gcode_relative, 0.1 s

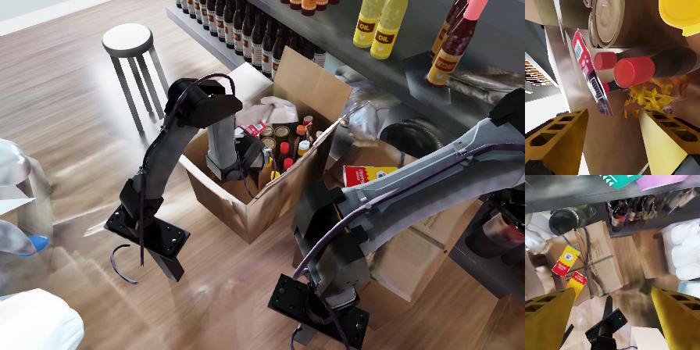R 202 -421 652, 40 -28 -87, -58 -81 0, 93. L 394 172 263, 75 40 -53, -47 -24 -85, 61. Camera -202 -189 1094, 53 24 -82, 42 -91 0

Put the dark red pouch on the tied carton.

T2 G91 G1 X2.5 Y2.0 Z-1.2 A0.0 B0.0 C0.0 S59.9
